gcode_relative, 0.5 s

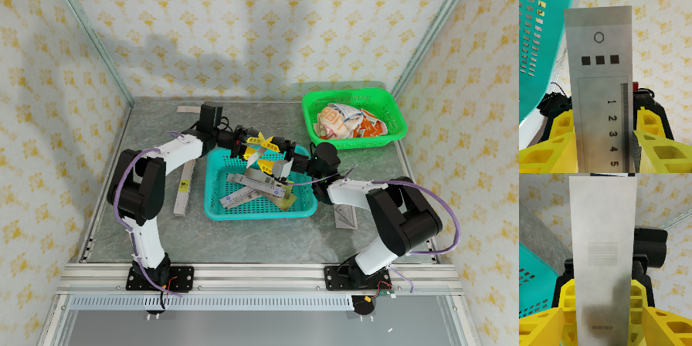R 318 -12 219, 29 96 5, 47 -18 86, 53. L 351 -7 202, -20 -97 -12, 47 -20 86, 34. Camera -112 3 855, 50 -1 -87, 0 -100 0

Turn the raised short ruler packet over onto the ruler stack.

T1 G91 G1 X-5.8 Y-54.2 Z-0.3 A0.1 B-0.2 C-2.9 S53.5
T2 G91 G1 X3.5 Y16.8 Z0.1 A7.6 B-4.6 C-1.2 S29.0
